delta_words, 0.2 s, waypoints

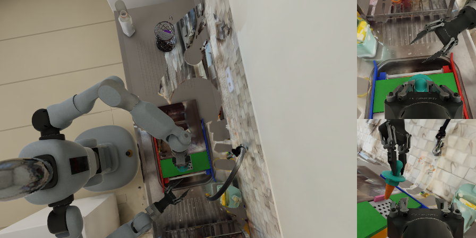R 51 1347 -233, 77 13 62, 62 -37 -69, 63. L 37 1319 -140, 9 86 -50, -99 5 -10, 27. Camera 1456, 1 100 9, 100 -1 0

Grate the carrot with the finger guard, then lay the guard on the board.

R left 6 up 2 near 4 cw 1 tipleft 1 open 1 L left 2 down 7 near 3 tipleft 1 close 27
